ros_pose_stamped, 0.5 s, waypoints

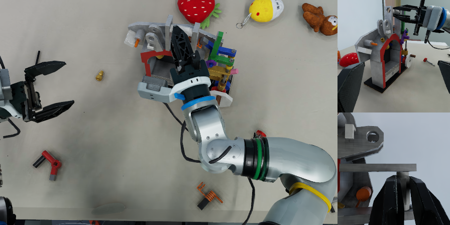R 390 -55 243, 95 28 14, -16 5 99, 14. L 326 156 181, 32 -94 12, -95 -32 1, 81. Camera 80 -42 663, 36 0 -93, 0 -100 0
right_pose: {position: {x: 0.3902, y: -0.0552, z: 0.2434}, orientation: {x: 0.367, y: 0.543, z: 0.584, w: 0.480}}
right_gripper: {position: 0.0139}
left_pose: {position: {x: 0.3259, y: 0.1562, z: 0.1807}, orientation: {x: 0.540, y: -0.385, z: 0.607, w: 0.438}}
left_gripper: {position: 0.0814}

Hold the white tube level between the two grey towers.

right_pose: {position: {x: 0.3926, y: -0.0611, z: 0.2483}, orientation: {x: 0.374, y: 0.537, z: 0.582, w: 0.483}}
right_gripper: {position: 0.0000}
left_pose: {position: {x: 0.3260, y: 0.1564, z: 0.1806}, orientation: {x: 0.540, y: -0.385, z: 0.607, w: 0.437}}
left_gripper: {position: 0.0819}
